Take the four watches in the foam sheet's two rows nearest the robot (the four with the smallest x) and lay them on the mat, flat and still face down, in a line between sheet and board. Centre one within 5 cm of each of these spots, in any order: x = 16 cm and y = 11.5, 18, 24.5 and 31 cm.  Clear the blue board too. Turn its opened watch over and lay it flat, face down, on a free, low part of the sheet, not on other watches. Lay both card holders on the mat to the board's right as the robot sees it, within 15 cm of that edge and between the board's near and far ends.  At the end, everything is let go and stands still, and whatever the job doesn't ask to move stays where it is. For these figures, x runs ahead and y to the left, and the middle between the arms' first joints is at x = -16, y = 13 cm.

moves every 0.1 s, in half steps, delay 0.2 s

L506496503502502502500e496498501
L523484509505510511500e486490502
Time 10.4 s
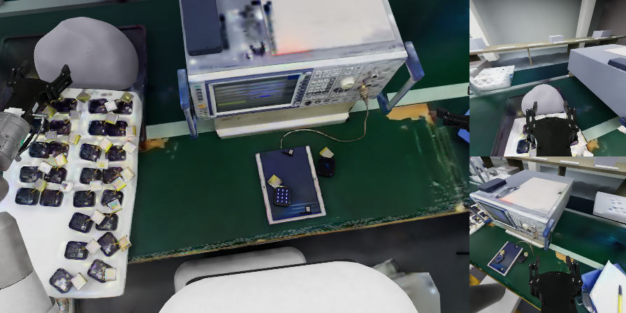C571 R599648330457559568583496556070e619653221 L406653350510528595599502489070e417670220

L549468514507520521500e469480504
L572458518512530532500e455468506
L595460514513540540500e443458505
L613476503512548548500e435446504
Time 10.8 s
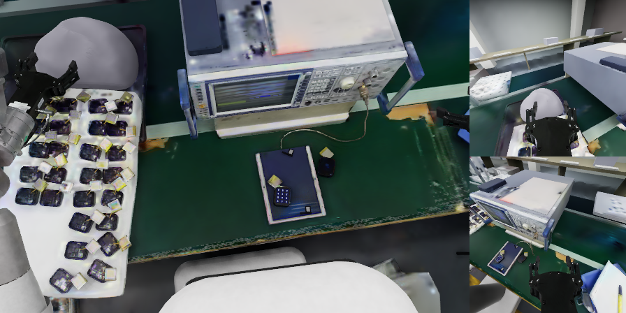C571 R599648330457559568583496556070e619653221 L415647352518524595596516477070e412666220

L621496486509556556500e429434501
L620530463504560559500e428422497
L603564439498564562500e429412491
L578600413490566563500e434404483
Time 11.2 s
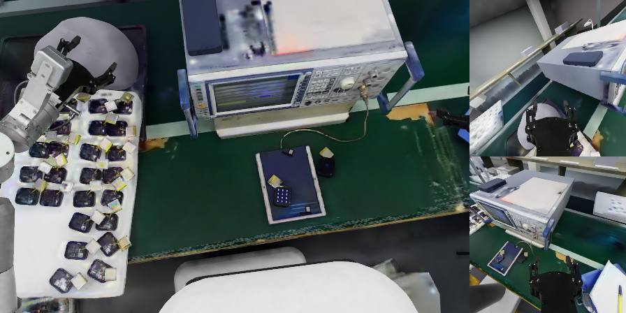C571 R599648330457559568583496556070e619653221 L439646350544529585568550447070e399654220

L539624388484564562500e439396476
L498642363476562561500e448392469
L456646343468558558500e459392462
L420634326465552554500e469392456
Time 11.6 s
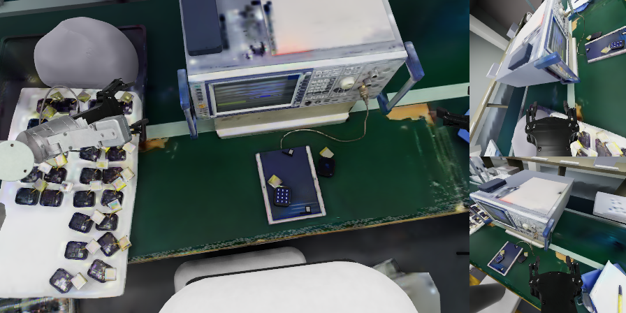C571 R599648330457559568583496556070e619653221 L449669327559560554510561422070e388635216

L393616317461544549500e480396451
L380594309458538543500e491404448
L377568313459532535500e499414449
L384544325462526527500e504426450
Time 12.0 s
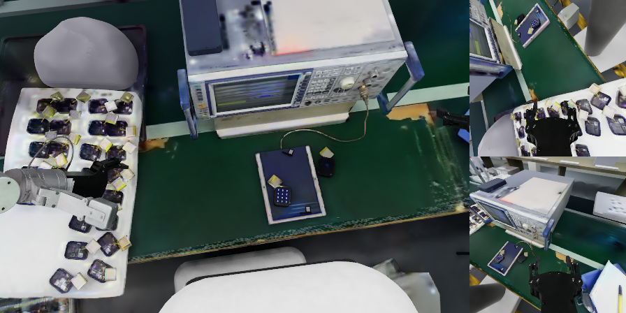C571 R599648330457559568583496556070e619653221 L431693290545588515464534413070e383615207

L399524344465520522500e508438457
L420512369472514516500e511452463
L443506400479510509500e510464471
L467500441487504504500e506480483
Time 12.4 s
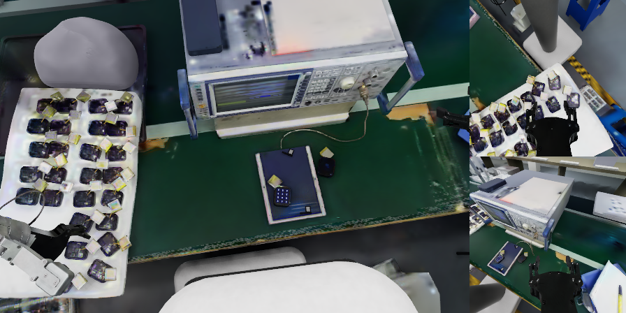C571 R599648330457559568583496556070e619653221 L411700259531594487446506416070e383603199

L485500478e503492492
L497500494
hold
hold
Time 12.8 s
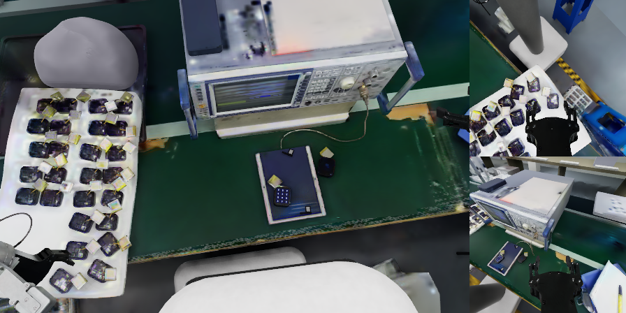C571 R599648330457559568583496556070e619653221 L406700251529594481445500417070e384599196

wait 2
L492514497500502500481
L484530496500502500481
L487546494500500500487
L493554495
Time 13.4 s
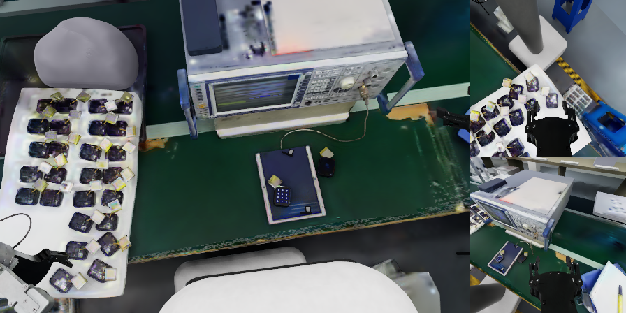C571 R599648330457559568583496556070e619653221 L405703251528594481444500417054e384600197

L501542496
L503528496
L500514500498500500476
L500506500498498500476
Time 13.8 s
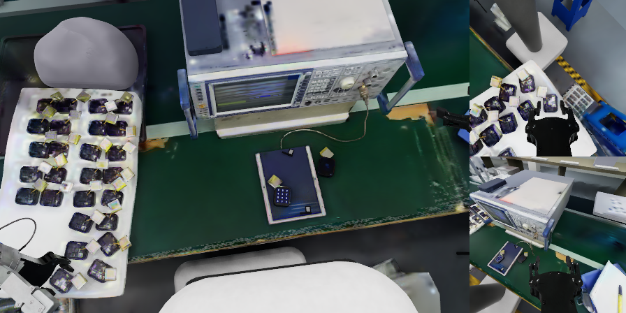C571 R599648330457559568583496556070e619653221 L404710251528594481444500417052e383603199

L502502500500500500484
L500502500500500500490
L500502500500500500490
L500500500500500500490
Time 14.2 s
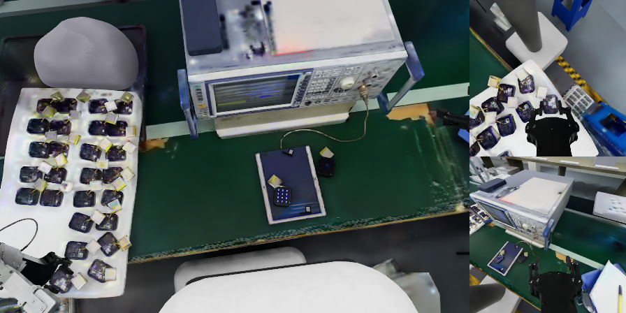C571 R599648330457559568583496556070e619653221 L404711251528594481444500417039e383603199

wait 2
L500484500
L500468500
L520444515502490500490
L543430528502482500490
L579454547502470502490
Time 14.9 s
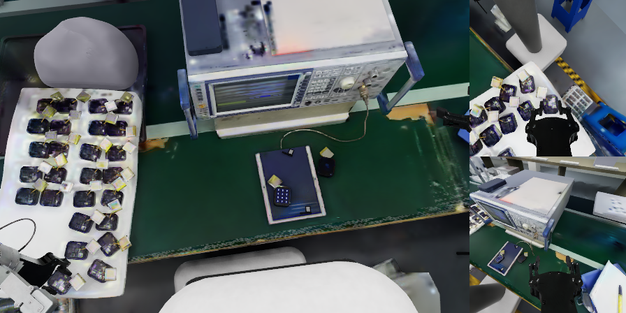C571 R599648330457559568583496556070e619653221 L406706251530594481447499415039e383602198

L605484560502460502490
L625496563502458498490
L625496565502458498490
L625496563502458498490
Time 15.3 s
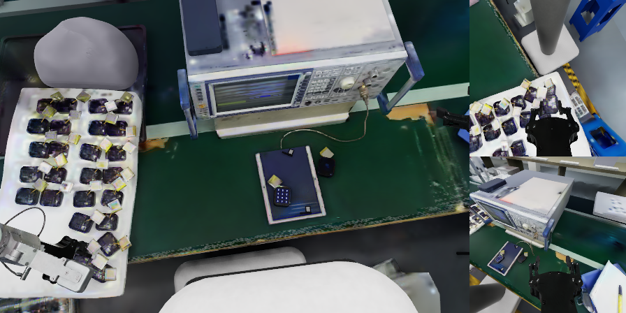C571 R599648330457559568583496556070e619653221 L424700261532594490474499404039e383605200

L627496565503458496490
L627496563503460496490
L627496563502460498490
L629494563502458498490
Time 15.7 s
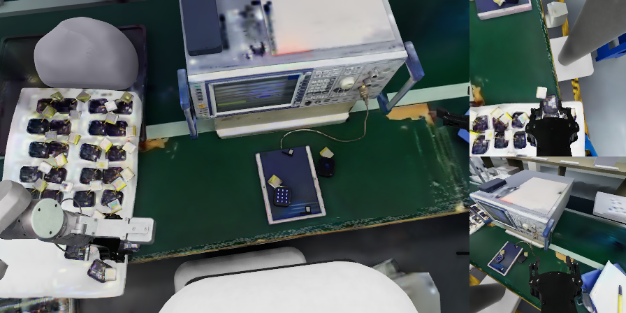C571 R599648330457559568583496556070e619653221 L447701274533594501507499400039e384619211

L631492563503458496490
L631492561503458496490
L631496560503458496490
L619500574501450506490e571488667
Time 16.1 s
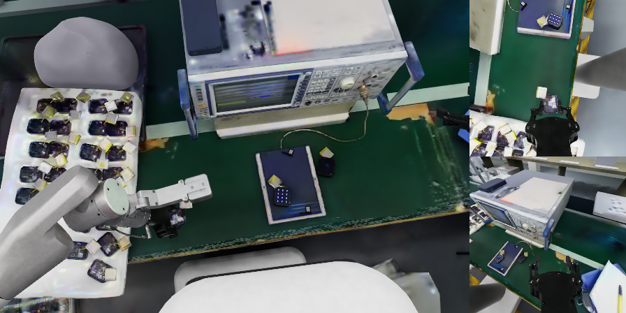C571 R599648330457559568583496556070e619653221 L472700285534593511536498407039e389634229

L635504582499440510490e606512679
L635530580496436514490e626520678
L636554574494436517490e643524672
L600574553491448519490e625518639
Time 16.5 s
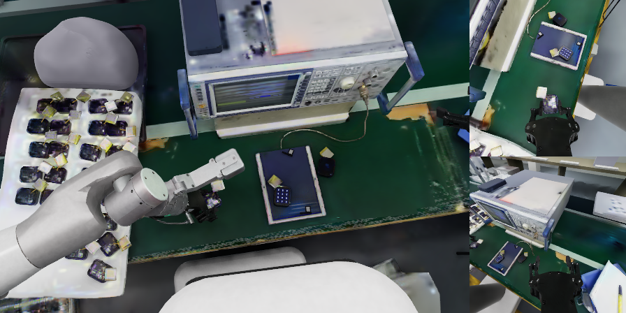C571 R599648330457559568583496556070e619653221 L489699295537590521553497415039e397636246

L563588530491462521490e600514602
L527574512493480519490e565504561
L508540501499498508490
L499510504502500500514
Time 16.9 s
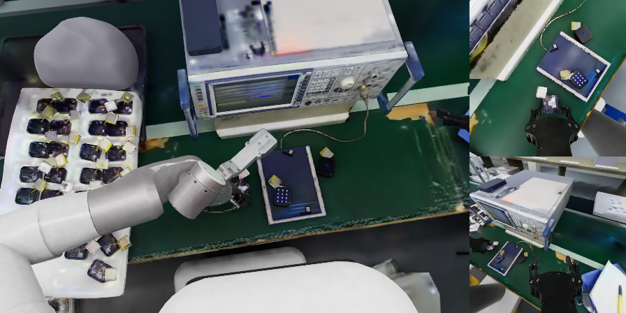C571 R599648330457559568583496556070e619653221 L502712301524594524571499430039e410639261

L500504500500500500512
L500504498500500500509e501484510
Le501484510
hold
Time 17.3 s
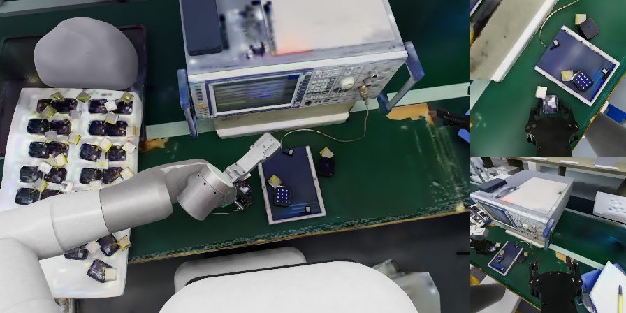C571 R599648330457559568583496556070e619653221 L502713302524594524571500430050e412639263

hold
hold
hold
L500482500
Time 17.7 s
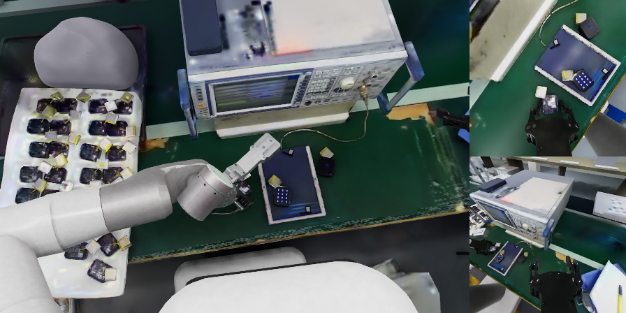C571 R599648330457559568583496556070e619653221 L502713302524594525571500430050e412637263

L500466500
L478444497500504500500
L457428490500510500500e453434490
L418450477502520500500e421426453
L385478467504528503500
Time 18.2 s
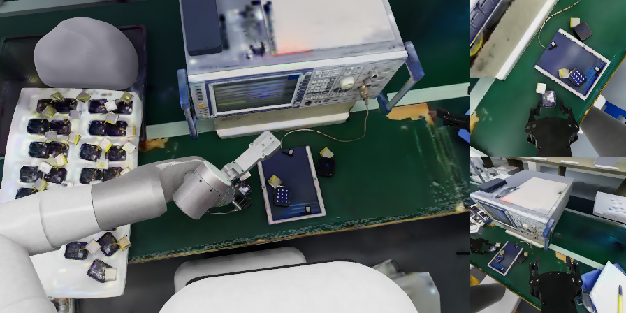C571 R599648330457559568583496556070e619653221 L499704300526594522568498427050e406632260

L365498454499528504500
L369496453498528502500
L367496450498528502500e433422380
L365494452500528500500e446428372
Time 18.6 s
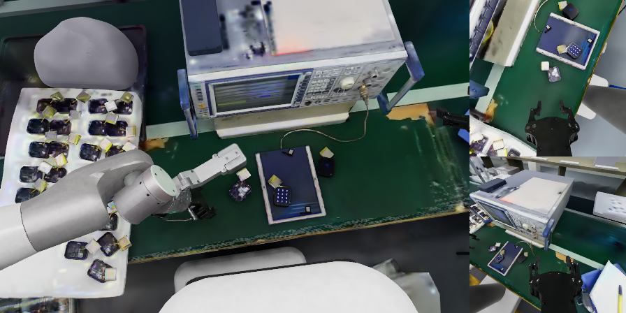C571 R599648330457559568583496556070e619653221 L477701292530594517550500413050e391619244

L361494452500528502500
L367494452500526502500
L373494455500526500500
L372496457500526500500
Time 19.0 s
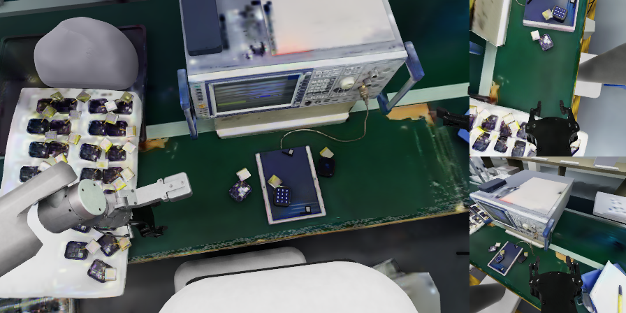C571 R599648330457559568583496556070e619653221 L451700282533594510528500404050e383610220

L372496457500526500500
L373496455498526500500
L378500460500524500500
L384502465502522500500
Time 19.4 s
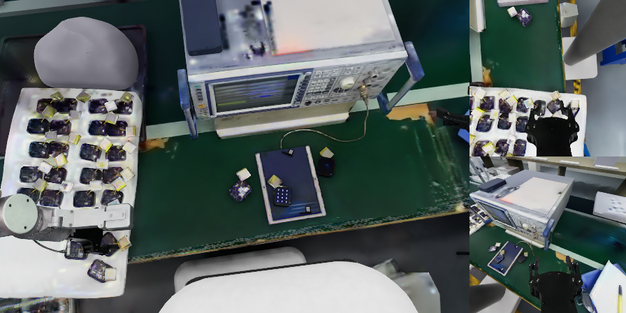C571 R599648330457559568583496556070e619653221 L426699272534594501505499400050e383610201

L421512474500514500500
L453520486
L483516492
L495508495
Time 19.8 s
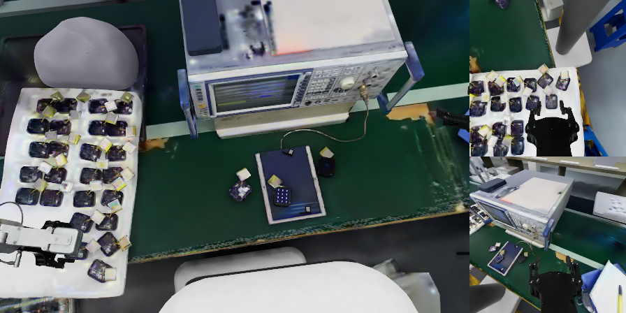C571 R599648330457559568583496556070e619653221 L410701267534594498494501400050e384610195

hold
hold
L498516498500504500500
L498530498
L499538496
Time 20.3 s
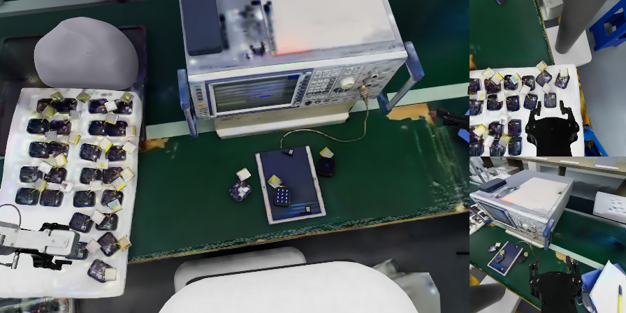C571 R599648330457559568583496556070e619653221 L409703267534594498493501400050e384610196

L499542496498504500500
L501532496
L501524496
L500512498500500500478
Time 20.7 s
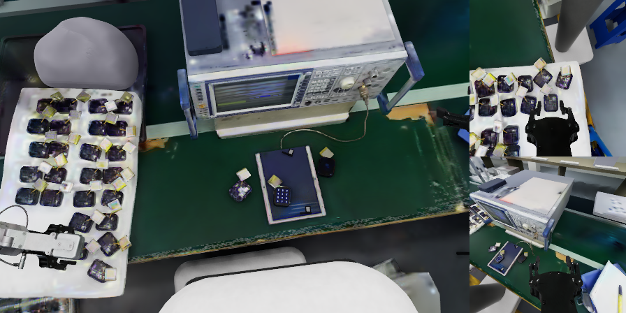C571 R599648330457559568583496556070e619653221 L409710267534594497491500400050e383610199

L500506498500500500478
L500500500500500500485
L500500498500500500490
L500500498500500500490
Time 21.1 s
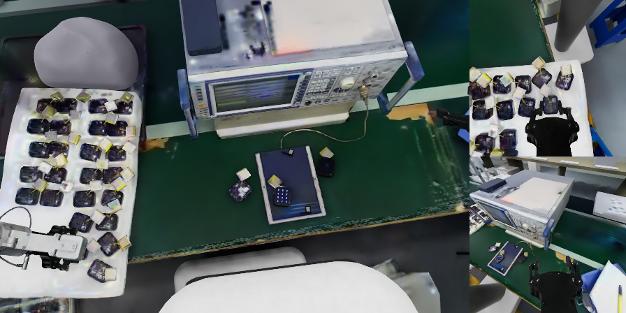C571 R599648330457559568583496556070e619653221 L409711267534594497491500400039e383610200

L500500498500500500490
L500484500
L500466500
L522444515502492500490
L545430526502486500490
L585452543502478500490
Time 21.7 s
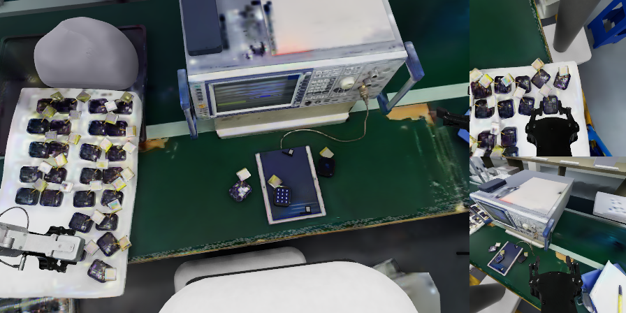C571 R599648330457559568583496556070e619653221 L411706266534594497493499400039e383610199

L612482555502470500490
L626498551500472500490
L627500547500472500490
L627500545500472500490
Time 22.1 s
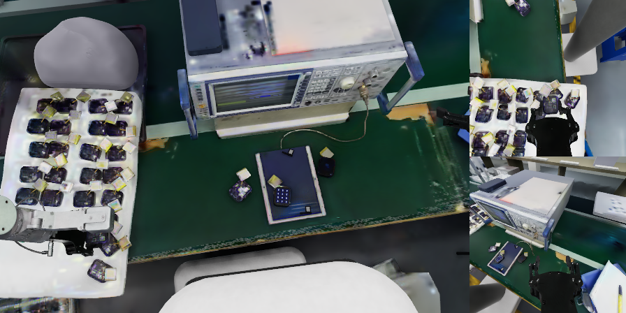C571 R599648330457559568583496556070e619653221 L430700277534594505515500401039e383610205

L625502545500472500490
L625500547500472500490
L625500547498472500490
L627500547500472500490e542558623
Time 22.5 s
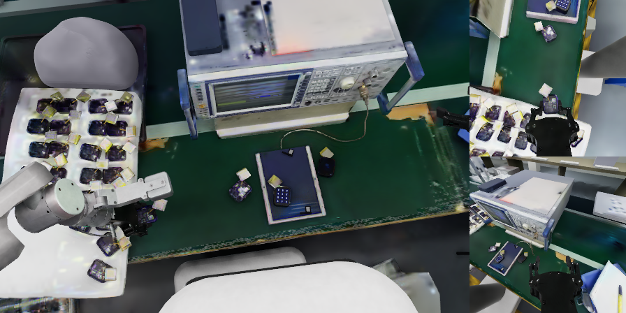C571 R599648330457559568583496556070e619653221 L455700287532594514539500408039e384611226

L629502549500472500490e557574618
L618524540498476498490
L600546535500480500490
L558556518498488500490
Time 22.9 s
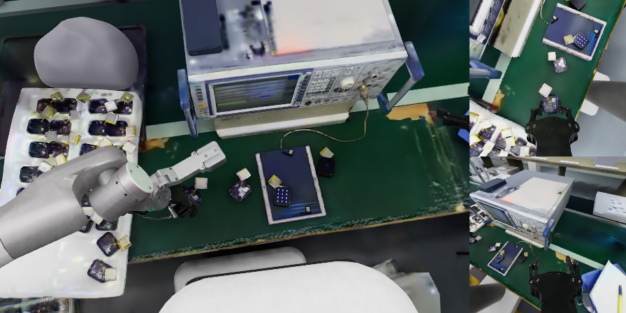C571 R599648330457559568583496556070e619653221 L478702297528594520558501419039e392620247

L526556501e525510527
L502542500e508490515
L498526500
L500510502502500500514
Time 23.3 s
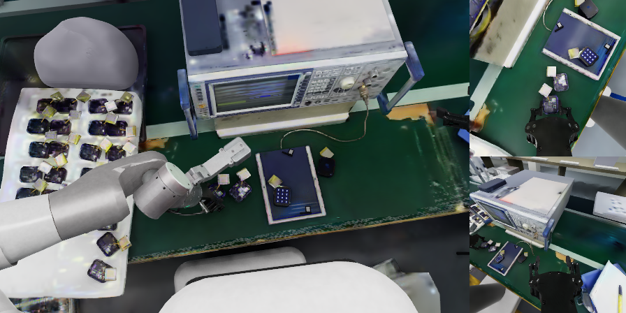C571 R599648330457559568583496556070e619653221 L486712299527594521562499422039e399627256

L500504500500500500512
L500502498500500500509
Le501490504
Le501490506
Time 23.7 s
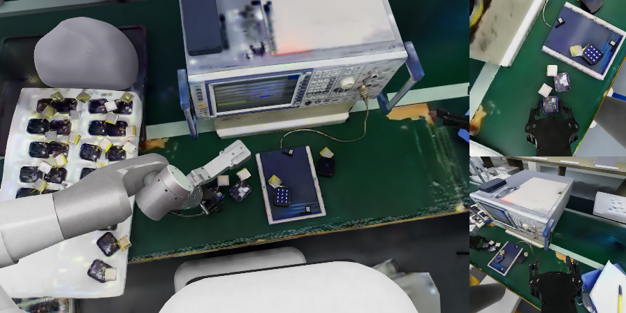C571 R599648330457559568583496556070e619653221 L486713300527594521562500422050e400626257

hold
hold
hold
L502482500
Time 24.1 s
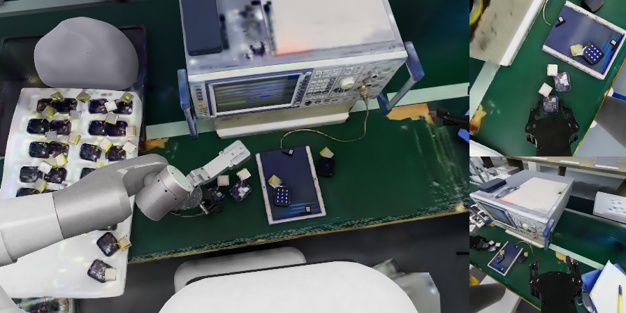C571 R599648330457559568583496556070e619653221 L486713300527594521562500422050e399625257

L500464502
L480442495502514500500
L459430487502528500500
L430450477502544500500e454414450
L411480468502554500500e455414440
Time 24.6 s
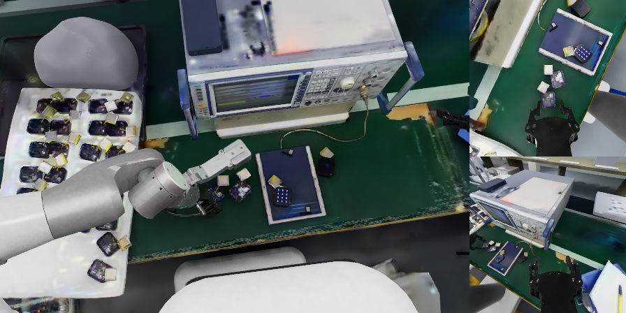C571 R599648330457559568583496556070e619653221 L483704297529594518553499415050e396618253

L397494458500560502500
L393494456499562504500
L395494458499560504500
L400494463500556502500
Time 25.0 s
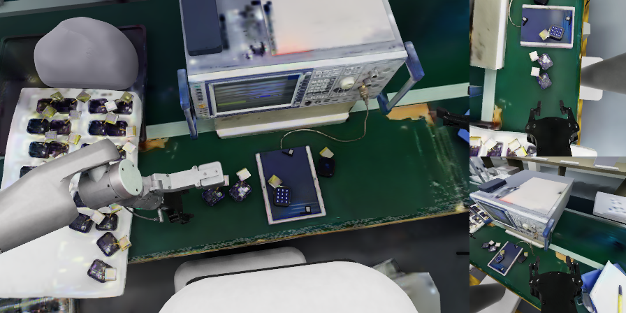C571 R599648330457559568583496556070e619653221 L467701289535594505512500401050e389606242

L404494463500556500500
L406494464500556500500
L406496464500556502500e486514450
L408496464500558502500e488516456
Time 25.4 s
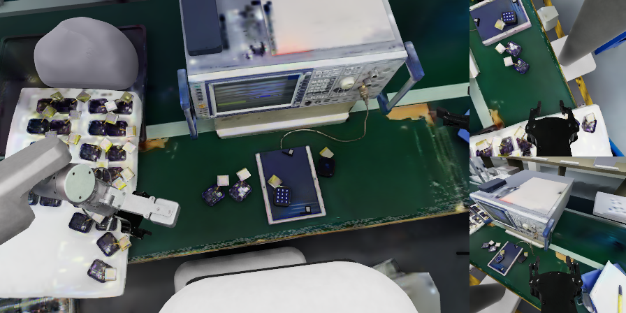C571 R599648330457559568583496556070e619653221 L448700280533594489468500405050e385602231

L416500463500554498500
L418502465500552500500
L439512476500534500500
L463522487500518500500
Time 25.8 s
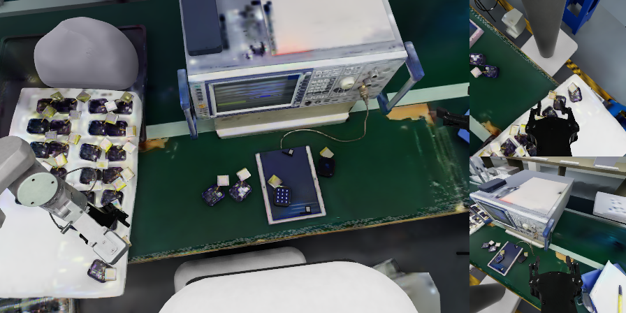C571 R599648330457559568583496556070e619653221 L430699272525594477431500427050e383604224

L483516490498508500500
L495506493
hold
hold
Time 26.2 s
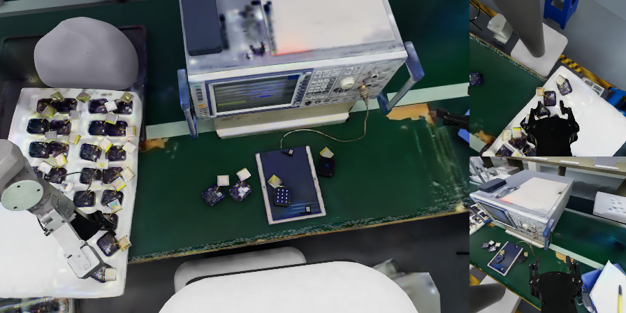C571 R599648330457559568583496556070e619653221 L426702271523594475426500433050e383605223

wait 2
L498508498500508500500
L500516500502516502500
L502534500500516502500
L502548500500512500500
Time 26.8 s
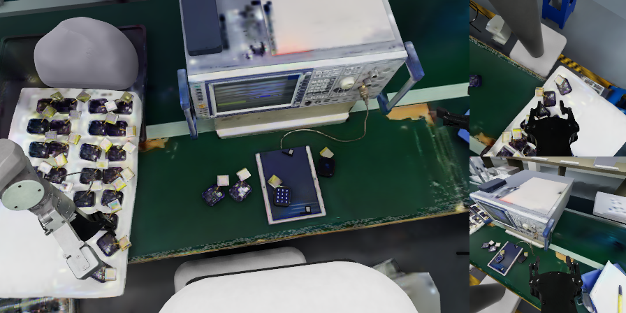C571 R599648330457559568583496556070e619653221 L426703271521594474422500437050e383605225

L501542496
L501528494
L500514498498500500478
L498506500500500500478
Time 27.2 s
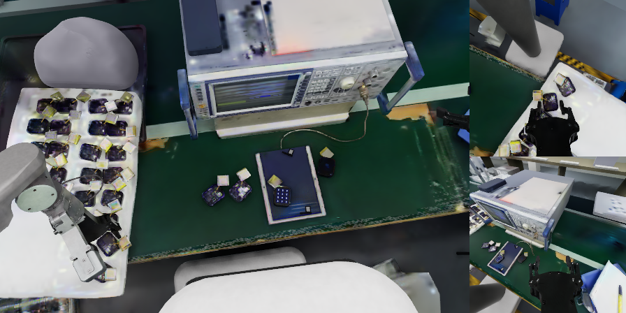C571 R599648330457559568583496556070e619653221 L426711271520594473419500441050e384605229

L500502500500500500485
L500500500500500500488
L500500500500500500488
L500500500500498500488
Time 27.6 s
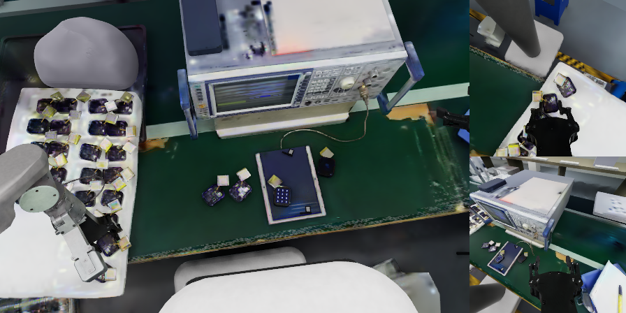C571 R599648330457559568583496556070e619653221 L426711271520594473419500441041e384605229

L500482500
L500464500
L518444514502486500490
L539432529502470500490
L561456542504454501490
L572484548504444501490
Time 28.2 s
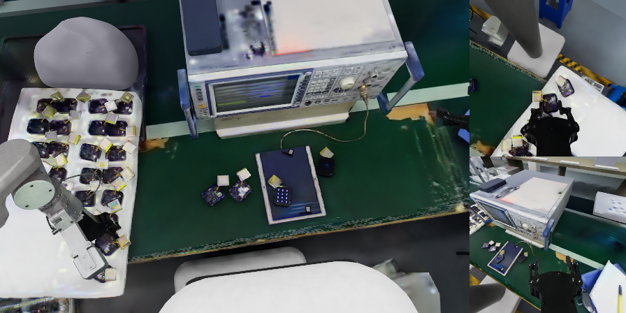C571 R599648330457559568583496556070e619653221 L430702272522594474426499432041e384604228

L579498545500442500490
L579500545500442500490
L579500545502442500490
L579498543500444500490
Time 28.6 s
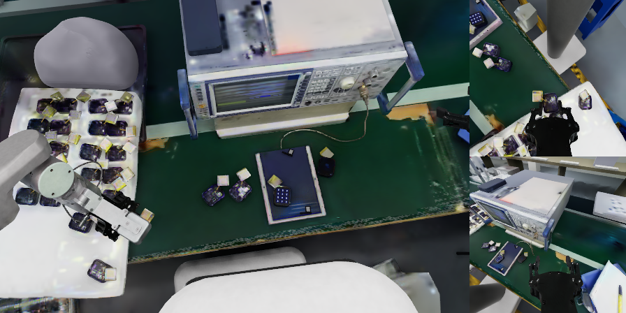C571 R599648330457559568583496556070e619653221 L445700283531594487463500407041e385603232

L581498541500444500490
L581500543502444500490
L578520538500446500490
L574540536500450498490
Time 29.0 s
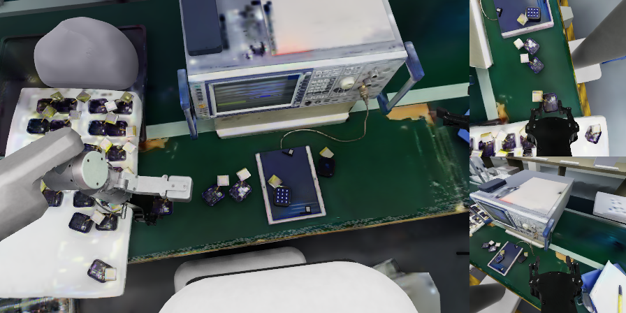C571 R599648330457559568583496556070e619653221 L461700292533594503507500400041e388606241

L546554516498472498490
L520558503498492500490
L504544501
L502528498e504524501
